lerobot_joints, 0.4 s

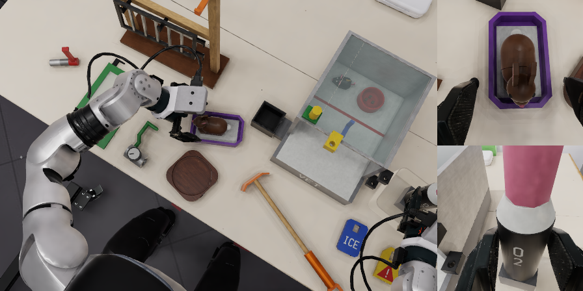R joints -28 -67 9 13 65 22 8, 405 -311 137, 95 10 -30, 10 -99 -1, 41. L joints -50 51 -32 9 -20 42 -61, 335 126 49, 24 -60 -77, -92 -40 3, 77. Camera 145 -36 849, 20 12 -97, 52 -85 0
{"right_j1.pos": -28.2, "right_j2.pos": -67.0, "right_j3.pos": 9.1, "right_j4.pos": 12.7, "right_j5.pos": 64.8, "right_j6.pos": 22.3, "right_j7.pos": 7.9, "right_grip.pos": 50, "left_j1.pos": -49.7, "left_j2.pos": 51.4, "left_j3.pos": -31.6, "left_j4.pos": 9.4, "left_j5.pos": -20.1, "left_j6.pos": 41.5, "left_j7.pos": -61.4, "left_grip.pos": 94}

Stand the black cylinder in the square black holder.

{"right_j1.pos": -28.8, "right_j2.pos": -67.2, "right_j3.pos": 8.5, "right_j4.pos": 12.4, "right_j5.pos": 64.9, "right_j6.pos": 21.7, "right_j7.pos": 7.7, "right_grip.pos": 0, "left_j1.pos": -49.7, "left_j2.pos": 51.4, "left_j3.pos": -31.6, "left_j4.pos": 9.4, "left_j5.pos": -20.1, "left_j6.pos": 41.5, "left_j7.pos": -61.4, "left_grip.pos": 93}
